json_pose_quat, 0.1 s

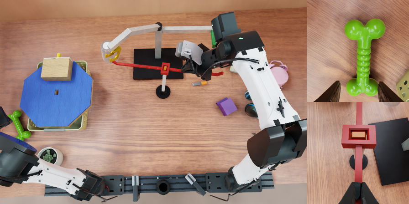R 366 -74 229, 10 63 -77, 98 -20 -3, 8. L 230 596 93, 14 8 -99, 52 -85 1, 39. Camera 33 31 895, 32 0 -95, -2 -100 -1
{"right": {"position": [0.366, -0.074, 0.229], "rotation": [0.224, -0.734, -0.590, -0.251], "gripper": 0.008}, "left": {"position": [0.230, 0.596, 0.093], "rotation": [0.018, -0.960, -0.269, -0.078], "gripper": 0.039}}

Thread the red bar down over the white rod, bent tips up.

{"right": {"position": [0.362, -0.071, 0.227], "rotation": [0.232, -0.725, -0.594, -0.261], "gripper": 0.000}, "left": {"position": [0.231, 0.596, 0.093], "gripper": 0.040}}
